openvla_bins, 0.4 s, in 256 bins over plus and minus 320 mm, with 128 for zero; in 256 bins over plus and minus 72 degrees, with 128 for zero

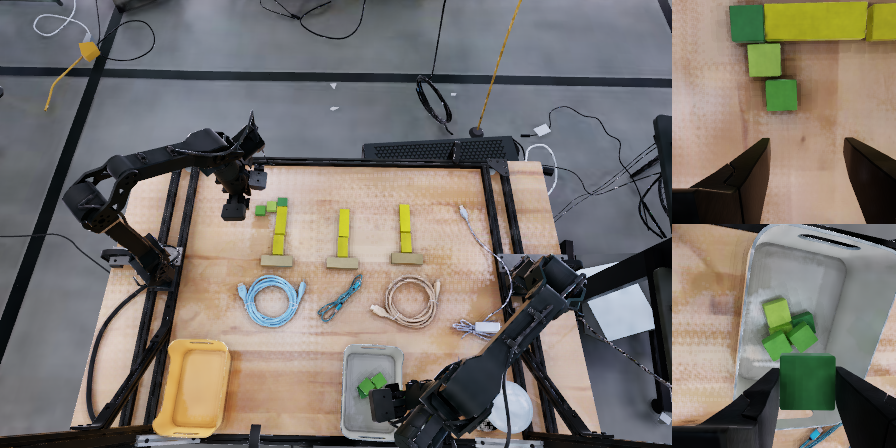R 126 348 813, -31 37 88, -94 3 -34, 27. L -233 -61 1063, 13 42 90, -1 91 -42, 37. Camera 1043, 1 -41 -91

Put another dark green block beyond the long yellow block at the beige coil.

123 121 133 130 130 127 45 128 128 128 128 128 128 117
